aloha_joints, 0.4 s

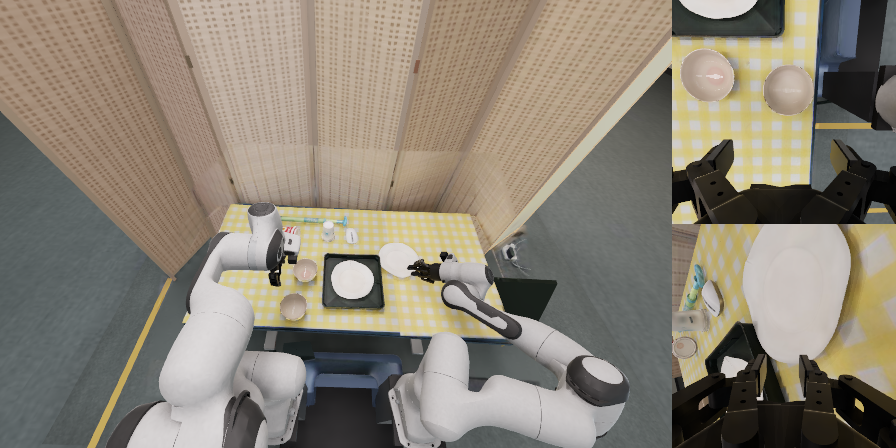R joints 71 -75 -113 -144 -58 154 -10, 477 -305 88, 40 61 -68, -37 -57 -73, 30. L joints -1 -40 1 -153 0 111 44, 325 250 311, -4 -1 -100, -100 -1 4, 85. Camera -119 53 1151, 63 0 -78, 3 -100 2
[-0.015, -0.689, 0.016, -2.674, 0.006, 1.943, 0.768, 1.00, 1.240, -1.308, -1.969, -2.514, -1.016, 2.696, -0.175, 0.36]

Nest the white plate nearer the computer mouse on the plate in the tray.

[-0.015, -0.689, 0.016, -2.674, 0.006, 1.943, 0.768, 1.00, 1.194, -1.452, -1.986, -2.417, -0.938, 2.672, -0.304, 0.36]
